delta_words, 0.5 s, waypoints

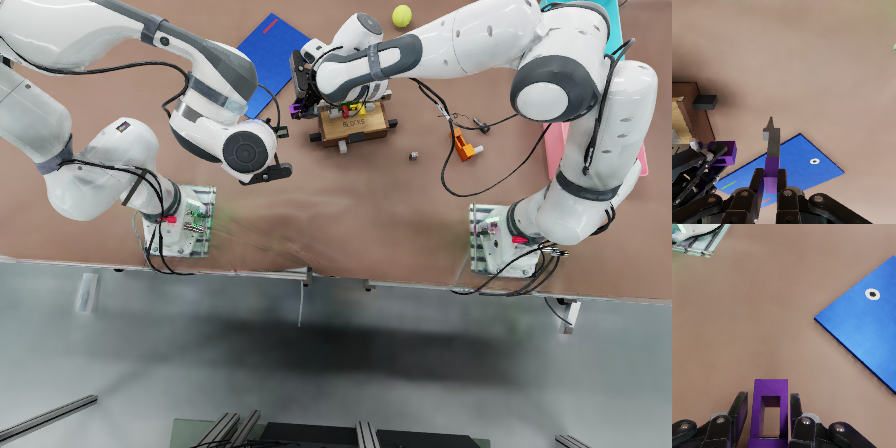R -112 916 558, -54 83 -11, -19 0 98, 36. L -185 789 415, -11 85 52, -98 0 -20, 12. Camera 1035, 0 98 22, 100 0 0

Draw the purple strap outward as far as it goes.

R down 2 away 3 tipaway 1 open 21 L right 0 tipaway 0 close 12
